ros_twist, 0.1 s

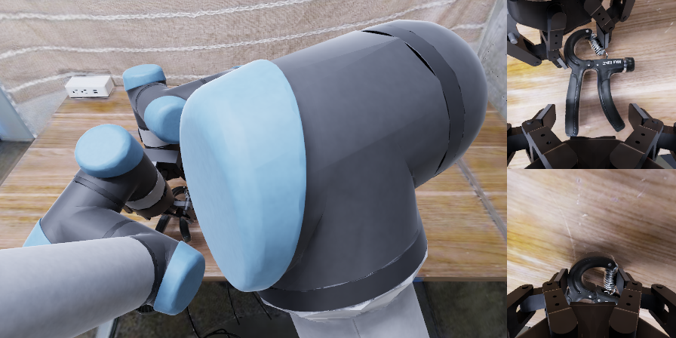R 485 228 45, -20 -7 -98, 35 -94 -1, 56. L 399 225 77, 29 -4 -96, -13 -99 0, 85. Camera 14 40 632, 69 1 -73, 0 -100 -1

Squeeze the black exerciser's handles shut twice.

right_twist: {linear: {x: 0.000, y: 0.000, z: 0.148}, angular: {x: 0.00, y: 0.00, z: 0.00}}
right_gripper: {position: 0.016}
left_twist: {linear: {x: -0.063, y: 0.009, z: 0.205}, angular: {x: 0.00, y: 0.00, z: 0.00}}
left_gripper: {position: 0.085}
